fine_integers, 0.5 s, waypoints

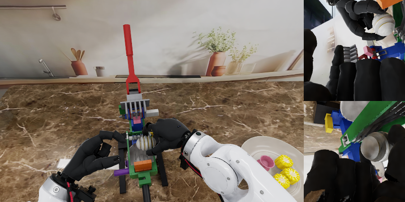R 440 -3 132, -16 81 -56, -98 -18 1, 41, tips -3 -119 203, 10 -171 195, -25 -133 94, -8 -135 88, 8 -125 80. L 367 67 228, -3 -90 43, 99 -9 -12, 36, tips -14 126 201, -2 168 193, -23 131 94, -13 128 84, 4 124 76. Camera 160 -10 625, 69 0 -73, 0 -100 0
44014,-277,13218,-18009,15042,9651,4090,-280,-11895,20346,968,-17131,19518,-2549,-13331,9392,-792,-13538,8786,814,-12482,7979,36677,6686,22765,8489,9355,-15330,3565,-1402,12553,20139,-188,16773,19329,-2275,13073,9409,-1310,12836,8444,442,12365,7590

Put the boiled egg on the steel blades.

43828,1375,12708,-18005,15046,9608,0,-297,-11915,20347,966,-17136,19520,-2550,-13331,9392,-792,-13539,8786,827,-12472,7993,36694,6684,22754,8490,9365,-15338,3780,-1321,12591,20119,-145,16704,19294,-2275,13073,9409,-1311,12837,8443,442,12365,7589
